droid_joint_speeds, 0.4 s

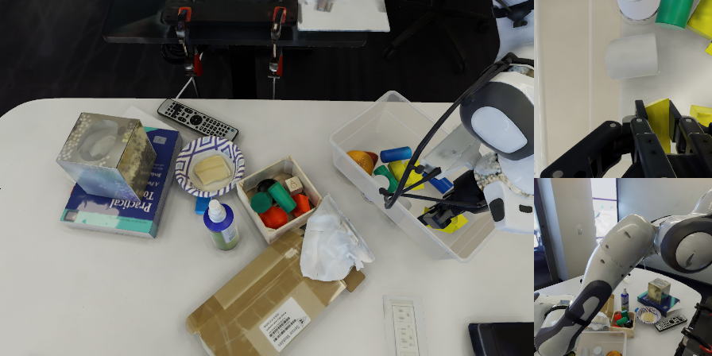R joints 39 73 -3 -65 -9 129 2, 575 388 43, -2 -24 -97, -65 74 -17, 22. Camera 810 64 687, -45 0 -89, 1 100 0

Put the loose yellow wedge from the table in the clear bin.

[0.00, 0.01, 0.00, -0.01, 0.00, 0.03, 0.01, 1.00]
